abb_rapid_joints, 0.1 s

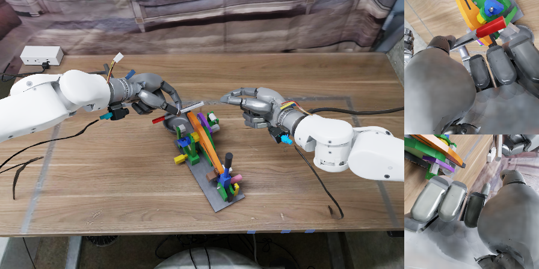R joints 14 -76 -92 -132 85 -7 -29, 551 -42 285, 17 97 -19, -72 25 65, 25, tips -42 -144 235, -40 -179 235, -14 -141 137, 7 -140 130, 21 -146 122. L joints -28 69 94 -117 -47 27 -9, 540 71 254, -34 -64 -69, 88 5 -48, 9, tips -54 161 215, -56 179 216, -25 149 131, -6 151 126, 10 156 118. Camera 37 28 877, 57 -1 -82, -3 -100 0
T_ROB_R: MoveAbsJ [13.8,-75.9,-91.6,-132.4,85.1,-7.1,-29.1], vmax, fine, tool0;
T_ROB_R: g_MoveTo 24.7;
T_ROB_R: Set_thumb [-41.7,-143.7,235.2];
T_ROB_R: Set_index [-39.5,-178.7,234.8];
T_ROB_R: Set_middle [-13.6,-141.1,136.8];
T_ROB_R: Set_ring [7.0,-139.8,130.2];
T_ROB_R: Set_little [20.8,-146.3,122.0];
T_ROB_L: MoveAbsJ [-28.3,69.1,94.1,-117.4,-47.5,26.9,-8.9], vmax, fine, tool0;
T_ROB_L: g_MoveTo 9.5;
T_ROB_L: Set_thumb [-53.7,160.6,215.0];
T_ROB_L: Set_index [-55.6,178.5,216.0];
T_ROB_L: Set_middle [-24.9,149.4,130.6];
T_ROB_L: Set_ring [-5.8,150.9,125.7];
T_ROB_L: Set_little [10.2,155.9,118.1];

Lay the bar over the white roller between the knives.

T_ROB_R: MoveAbsJ [17.8,-76.4,-91.0,-132.3,80.2,-15.2,-26.0], vmax, fine, tool0;
T_ROB_R: g_MoveTo 27.0;
T_ROB_R: Set_thumb [-41.3,-144.5,235.0];
T_ROB_R: Set_index [-39.3,-178.0,234.6];
T_ROB_R: Set_middle [-13.6,-141.1,136.7];
T_ROB_R: Set_ring [7.0,-139.8,130.1];
T_ROB_R: Set_little [20.8,-146.2,122.1];
T_ROB_L: MoveAbsJ [-32.1,65.2,95.2,-119.5,-41.3,33.5,-11.1], vmax, fine, tool0;
T_ROB_L: g_MoveTo 0.0;
T_ROB_L: Set_thumb [-54.0,160.2,215.2];
